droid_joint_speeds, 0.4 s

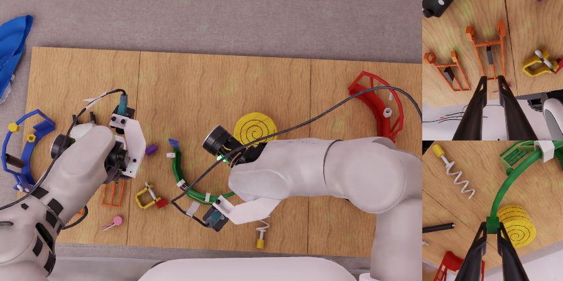R joints -104 -13 127 -2 52 39 31, 239 -35 133, -2 1 -100, 67 74 0, 11. L joints -55 39 -73 18 -71 17 78, 262 186 66, -18 5 -98, -32 -95 1, 14. Camera 141 26 1058, 18 0 -98, -3 -100 0

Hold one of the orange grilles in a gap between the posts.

[-0.13, 0.09, 0.21, 0.05, -0.21, 0.01, -0.38, 1.00, -0.09, -0.20, -0.08, 0.47, -0.20, 0.05, -0.12, 0.68]
